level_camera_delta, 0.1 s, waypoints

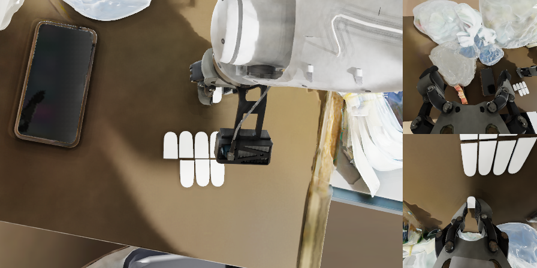R 181 868 234, 0 100 0, -100 0 -1, 16. L -137 630 294, 20 59 78, 97 -1 -24, 120. Camera 880, 18 97 19, 98 -18 0

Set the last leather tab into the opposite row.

R496488493500501500497
